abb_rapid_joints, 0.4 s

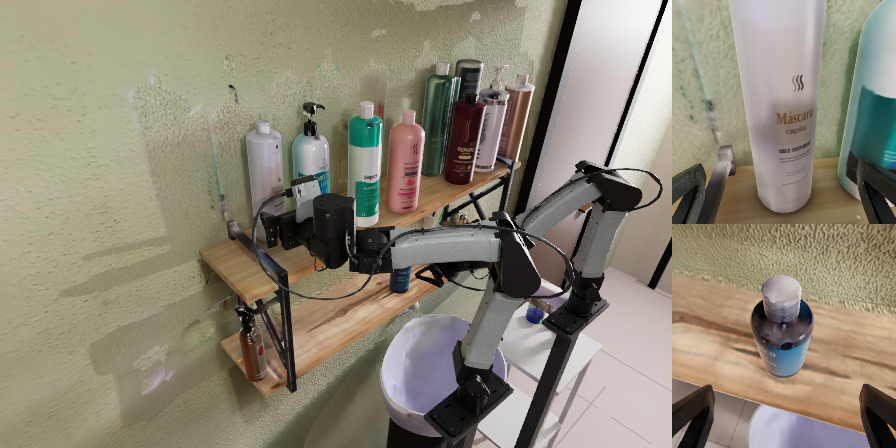R joints 55 90 45 6 31 23, 303 51 561, 80 25 -55, 29 -96 -1, 94. L joints 47 82 72 8 51 0, 380 443 845, 100 -7 -1, -7 -100 1, 98. Camera -312 861 1325, 66 -52 -54, -62 -79 1
T_ROB_R: MoveAbsJ [54.9,90.4,44.7,6.2,30.6,23.4], vmax, fine, tool0;
T_ROB_R: g_MoveTo 93.6;
T_ROB_L: MoveAbsJ [46.8,82.0,72.5,8.5,51.0,0.3], vmax, fine, tool0;
T_ROB_L: g_MoveTo 97.5;

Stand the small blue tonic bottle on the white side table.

T_ROB_R: MoveAbsJ [55.6,91.8,46.5,6.3,33.0,23.2], vmax, fine, tool0;
T_ROB_R: g_MoveTo 93.4;
T_ROB_L: g_MoveTo 97.9;
